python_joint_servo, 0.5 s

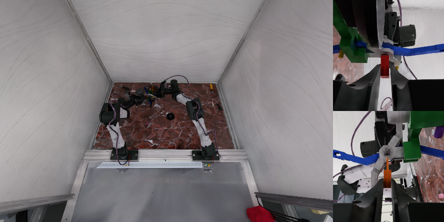R joints 25 148 113 25 -65 86, 465 99 155, 0 100 -7, -7 -7 -100, 10. L joints 2 117 44 76 48 -95, 437 181 151, 71 -71 3, 2 6 100, 11. Camera -178 4 964, 51 -1 -86, 0 -100 1
right.servo_j([0.430, 2.577, 1.976, 0.438, -1.132, 1.503])
right.gripper.move(0.010)
left.servo_j([0.043, 2.045, 0.770, 1.319, 0.841, -1.665])
left.gripper.move(0.011)

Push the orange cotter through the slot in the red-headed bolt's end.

right.servo_j([0.431, 2.572, 1.975, 0.429, -1.115, 1.503])
right.gripper.move(0.000)
left.servo_j([0.043, 2.045, 0.770, 1.321, 0.841, -1.665])
left.gripper.move(0.000)
